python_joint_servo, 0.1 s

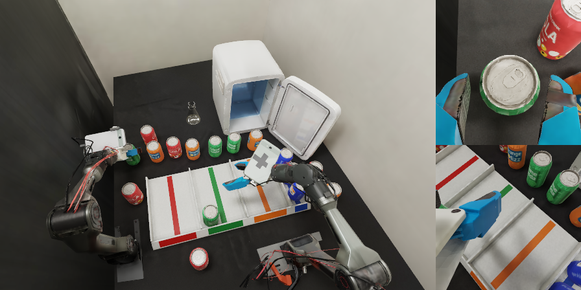R joints 0 61 -56 38 56 87, 239 -80 207, 39 62 -68, 84 -55 -2, 88. L joints 86 87 -51 -7 22 145, 427 393 84, 61 10 -79, 17 -99 1, 74. Camera -131 -11 971, 56 -2 -83, -1 -100 2
right.servo_j([-0.001, 1.059, -0.977, 0.656, 0.977, 1.512])
right.gripper.move(0.088)
left.servo_j([1.498, 1.515, -0.893, -0.117, 0.375, 2.529])
left.gripper.move(0.074)

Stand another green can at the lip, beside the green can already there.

right.servo_j([0.025, 1.052, -1.042, 0.484, 0.933, 1.767])
right.gripper.move(0.089)
left.servo_j([1.486, 1.539, -0.899, -0.097, 0.369, 2.503])
left.gripper.move(0.034)
